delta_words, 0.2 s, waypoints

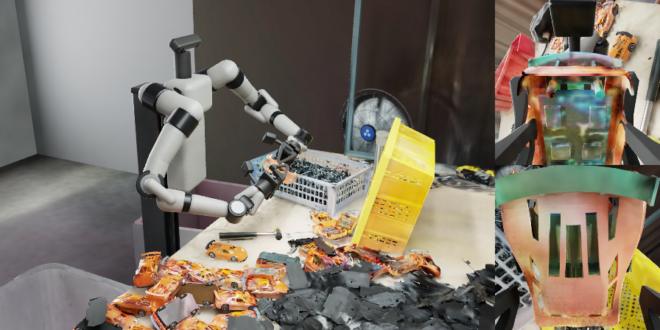R 117 658 1710, 62 -22 75, 34 -79 -51, 86. L 102 640 1735, -53 30 -80, -32 80 51, 59. Camera 864, 0 34 94, 100 0 0

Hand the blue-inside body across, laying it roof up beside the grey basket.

R right 2 down 2 away 1 tipnear 1 close 40 L right 0 close 14
